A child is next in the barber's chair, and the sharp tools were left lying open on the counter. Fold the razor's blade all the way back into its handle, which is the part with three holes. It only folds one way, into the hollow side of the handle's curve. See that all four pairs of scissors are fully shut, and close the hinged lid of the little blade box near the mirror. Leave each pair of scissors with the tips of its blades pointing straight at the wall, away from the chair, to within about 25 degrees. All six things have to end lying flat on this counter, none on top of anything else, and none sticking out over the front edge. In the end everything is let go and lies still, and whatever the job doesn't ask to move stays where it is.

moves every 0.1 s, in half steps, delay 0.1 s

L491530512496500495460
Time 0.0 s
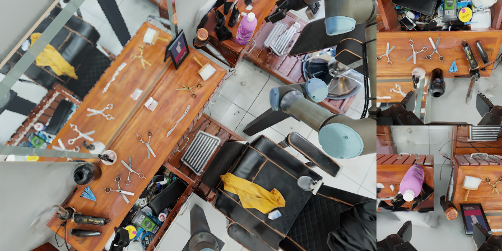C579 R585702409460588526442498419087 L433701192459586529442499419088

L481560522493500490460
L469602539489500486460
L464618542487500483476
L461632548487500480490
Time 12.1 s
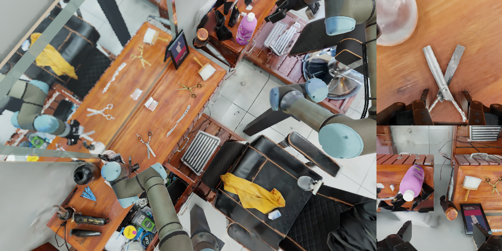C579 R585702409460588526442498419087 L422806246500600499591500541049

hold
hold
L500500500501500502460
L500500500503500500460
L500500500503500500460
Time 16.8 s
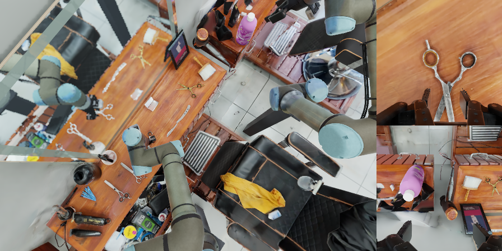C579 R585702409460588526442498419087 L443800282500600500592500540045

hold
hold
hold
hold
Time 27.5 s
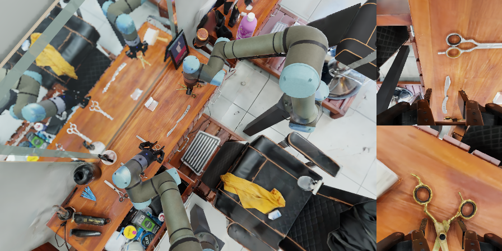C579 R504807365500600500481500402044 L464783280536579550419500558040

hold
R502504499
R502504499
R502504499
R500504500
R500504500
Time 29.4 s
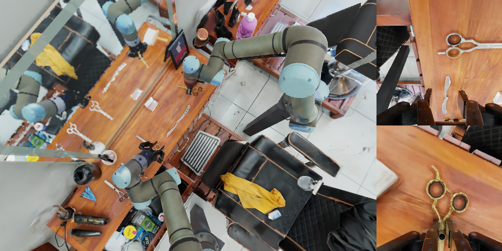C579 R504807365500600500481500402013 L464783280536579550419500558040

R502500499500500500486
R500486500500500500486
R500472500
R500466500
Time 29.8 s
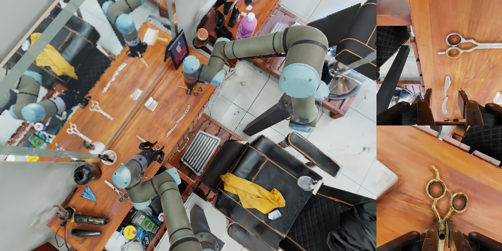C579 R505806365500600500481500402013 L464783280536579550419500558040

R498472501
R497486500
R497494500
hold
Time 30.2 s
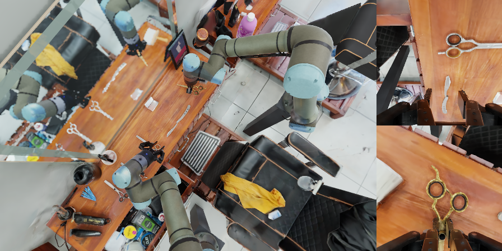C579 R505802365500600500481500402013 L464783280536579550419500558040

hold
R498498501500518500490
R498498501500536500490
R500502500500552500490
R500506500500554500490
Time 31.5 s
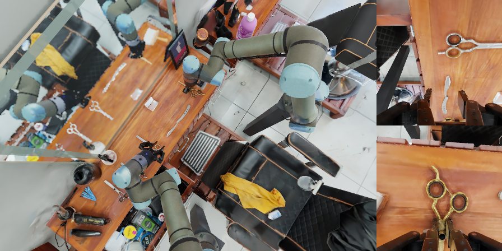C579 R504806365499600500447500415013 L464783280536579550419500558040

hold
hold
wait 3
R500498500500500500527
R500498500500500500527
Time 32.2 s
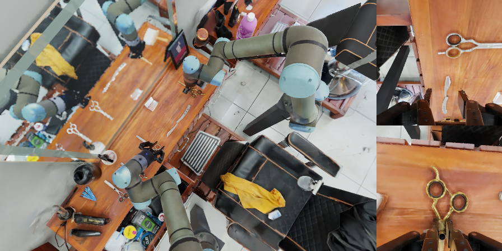C579 R504807365500600500447500415013 L464783280536579550419500558040

R499468496500506500527
R498438491500514500515
R492440466500552500500
R489468443500586500500
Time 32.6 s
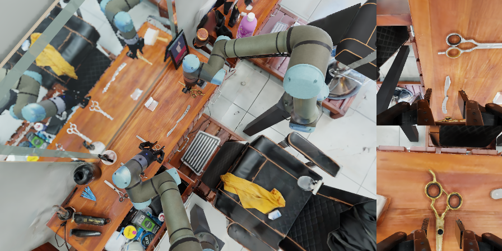C579 R504801364500600500441500419040 L464783280536579550419500558040

R486492425500612500500
R487496427500612500500
R486498425500612500500
R487500424500610500500
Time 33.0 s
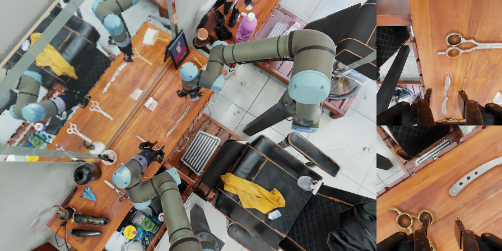C579 R502798351500600500404500472039 L464783280536579550419500558040

R487498430500602500500
R488498439500592500500
R492500453500570500500
R494500462500554500500
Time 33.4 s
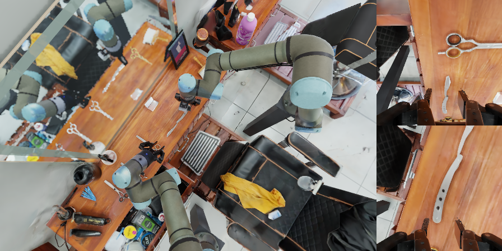C579 R500798339500600500406500534039 L464783280536579550419500558040

R495500481500528500500
R497498492500512500500
hold
hold
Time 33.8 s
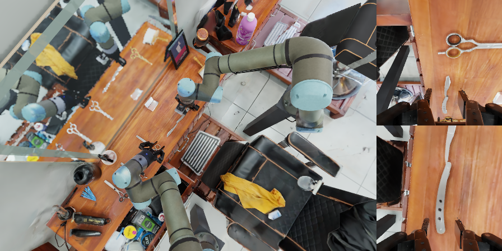C579 R500798335500600500414500551039 L464783280536579550419500558040

hold
R498516501
R497534502
R497544502
R500540503
R501526502
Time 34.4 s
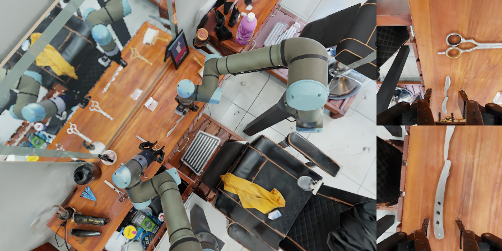C579 R499804336500600500414500551039 L464783280536579550419500558040

R501518502
R503508500
R503504500
hold
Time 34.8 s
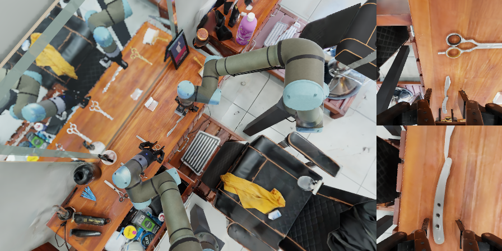C579 R499807336500600500414500551039 L464783280536579550419500558040

hold
hold
R501500502500498500460 L517506525500500500460
R503500500500496500460 L533510550500500500460
R503500500500498500462 L557518585500500500462
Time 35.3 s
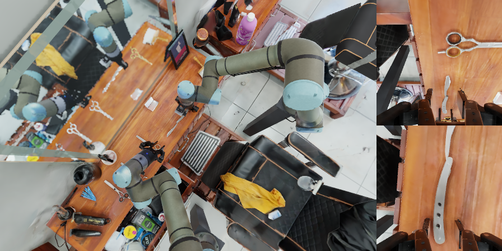C579 R499807336500600500413500550031 L465784282536579550418500558030

R500500500500500500475 L568520599500500500478
R498472501500500500475 L569520601500500500492
R497442502500498500475 L561518589
R483442511498500501490 L547514568
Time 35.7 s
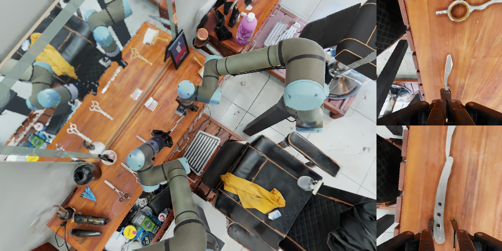C579 R500804336501600500413500550025 L477787299536579550418500558000

R469464521 L538512554
R473490518 L519504528
R490498507 L508502514
hold
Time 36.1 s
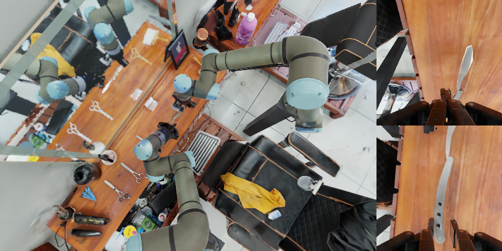C579 R496797339500600499413500550025 L483789308536579550418500558000

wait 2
L500526503
L498554501500498500500
L478562504
L458550507
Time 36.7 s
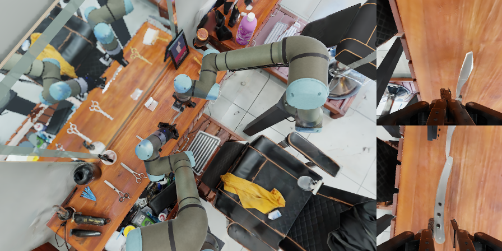C579 R496798339500600499413500550025 L482795308535579551418500557000

L440524531
L438510547
L454498568
L471500577
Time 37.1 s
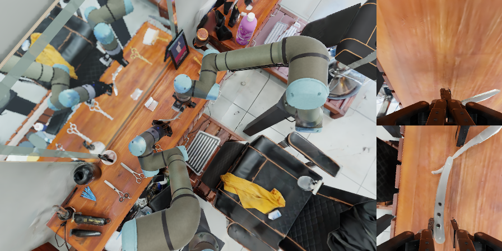C579 R496798338500600499413500550025 L472799314535579551418500557000

L503500583
L523502583
L544502567
L550502555
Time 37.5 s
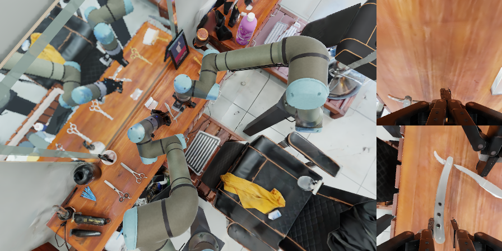C579 R496798338500600499413500550025 L472799329535579551418500557000

L547502532
L539500521
L520500507
L510502503
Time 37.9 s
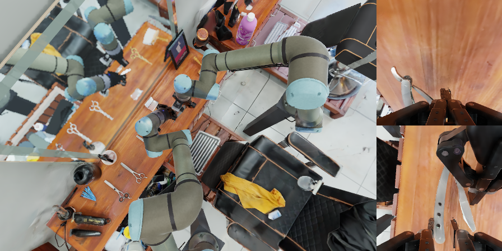C579 R496798338500600499413500550025 L480799335535579551418500557000

L475486484
L450470468
R498518501 L429454426
R498538501 L429450398
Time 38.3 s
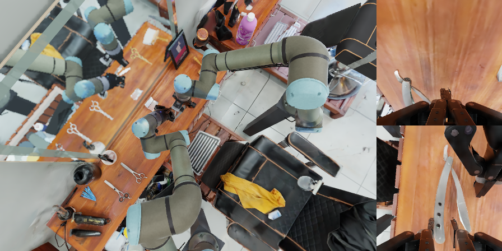C579 R496798338500600499413500550025 L475796331535579550418500557000

R500546500 L452450371494500505500
R501540502 L475450365487500510500
R501524502 L520456364476500518500
R500516500 L545462368471500522500
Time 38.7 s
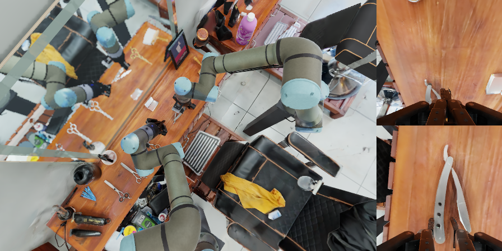C579 R496805338500600499413500550025 L467788309532583546418500557000

R500504500 L575468375465500524500
L581470378464500525500
L587470380464500525500
L586470379462500526500
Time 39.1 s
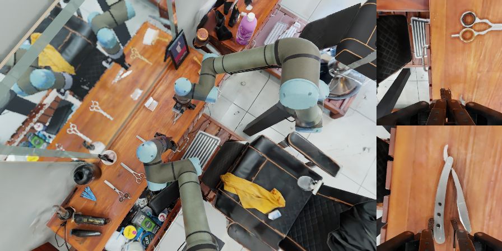C579 R496807338500600499413500550025 L480782286518595527418500557000

L579472389467500523500
L571474398469500521500
L555480423478500517500
L544484439481500515500
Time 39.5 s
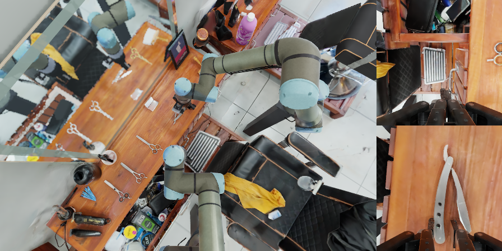C579 R496807338500600499413500550025 L493777266504600506418500557000

L521492469490500507500
L509498486
hold
hold
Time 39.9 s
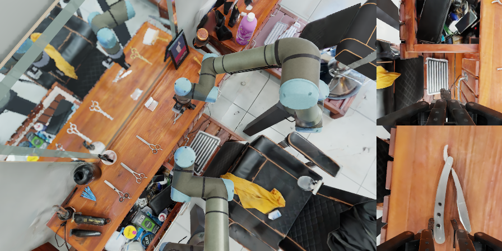C579 R496806338500600499413500550025 L497775260499600500418499557000

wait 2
R500500500500502500514
R500498500500502500506
R500486500500500500506
R500474500
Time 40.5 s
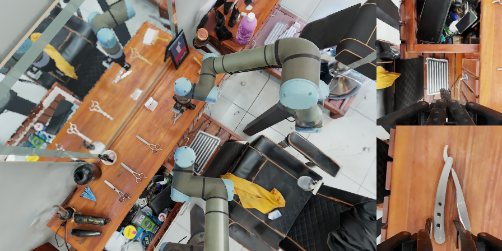C579 R496806338500600499414500551032 L497776260499600500418500557000

R498478501
R497490502
hold
hold
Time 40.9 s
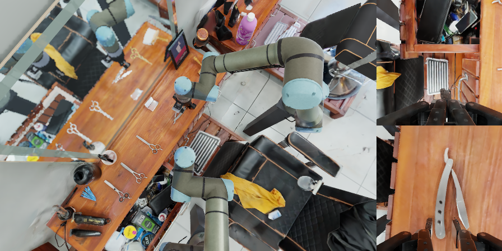C579 R496803339500600499413500550031 L497776260499600500418500557000

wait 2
R476502475502494499527
R454502450503488500527
R452514444502486499526
R467526460500490500512
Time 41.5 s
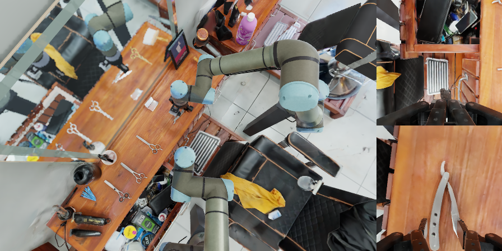C579 R491803333500600500411500546052 L497776260499600500418500557000

R485526481
R494514489
R502504499
R502504499
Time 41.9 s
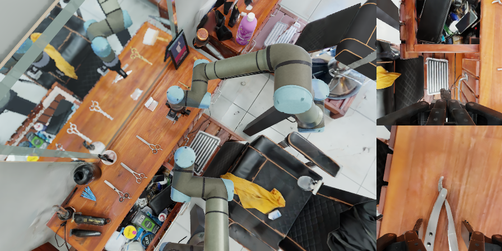C579 R487807330500600500410500543058 L497776260499600500418500557000

R503504498
R503502498
hold
hold
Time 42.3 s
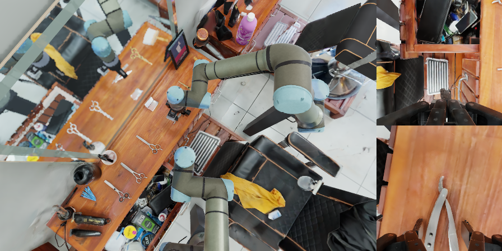C579 R488807330500600500410500543058 L497776260499600500418500557000

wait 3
R500498500500500500460
R500498500500500500460
R500498500500500500460
R500498500500500500461
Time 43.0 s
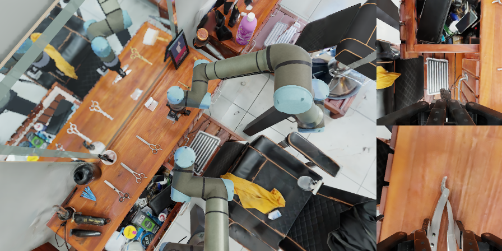C579 R488807330500600500410500543026 L497776260499600500418500557000

R500500500500500500474
R500500500500500500474
R500500500500500500474
hold
R500498500500500500514
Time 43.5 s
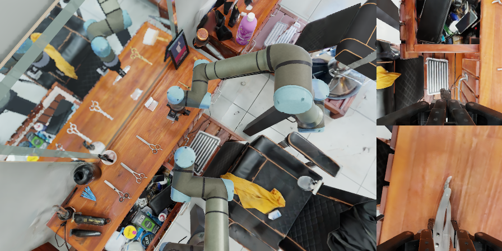C579 R488807330500600500410500543026 L497776260499600500418500557000

R500498500500500500512
R500462500500500500512
R500428500500500500505
R466412511509470508500
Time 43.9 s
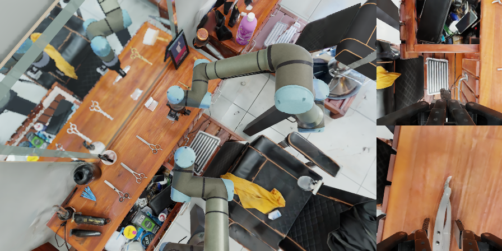C579 R488803330500600500410500543038 L497776260499600500418500557001

R434424523515442516500
R397456536527408522500
R385482540531398521500
R376500542542390518500
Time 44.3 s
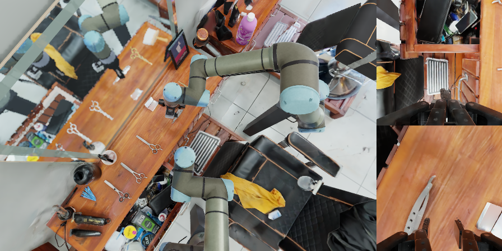C579 R475791334488599509401488505038 L497776260499600500418500557000

R376500542548392516500
R385500540551402511500
R395500537550412507500
R419500529541434504500
